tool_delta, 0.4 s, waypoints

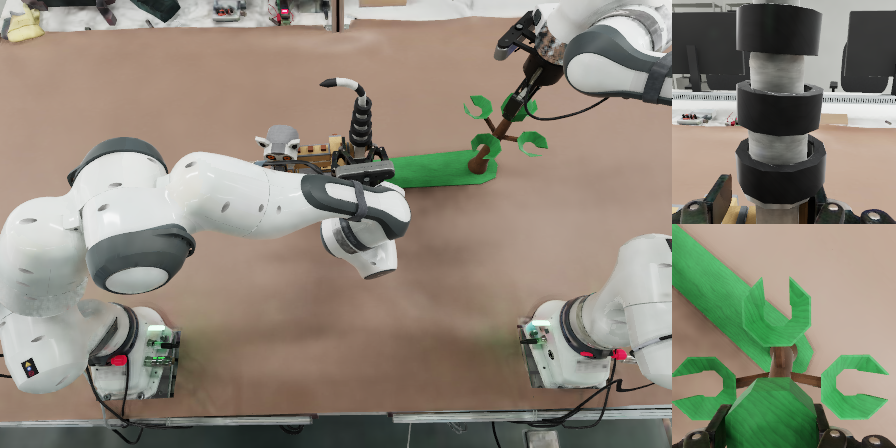R 399 752 557, -2 100 0, 66 2 75, 59. L 43 848 532, -9 16 98, 100 -2 10, 57. Camera 1032, -1 94 35, 100 1 0

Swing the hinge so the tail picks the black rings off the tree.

R500500503500500495527 L496500500501500504499
